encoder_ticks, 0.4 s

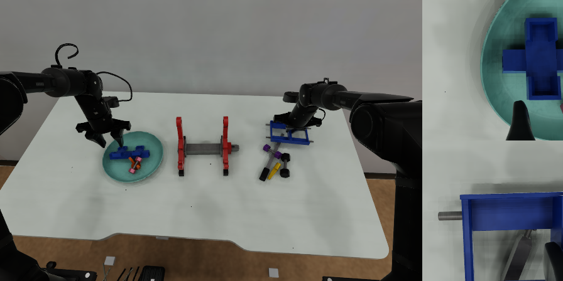R joints 4 138 -98 -3 40 12, 499 -256 53, 22 -2 -98, -7 -100 1, 8. L joints 2 123 -82 1 57 -6, 383 316 96, -10 -1 -99, 12 -99 0, 47. Camera 10 -9 658, 58 3 -82, 6 -100 0
2096,3620,936,2017,2498,2188,8,2075,3444,1115,2057,2695,1983,47

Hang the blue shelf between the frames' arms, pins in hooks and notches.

2148,3494,1142,1970,2393,2262,0,2075,3444,1115,2057,2695,1983,47
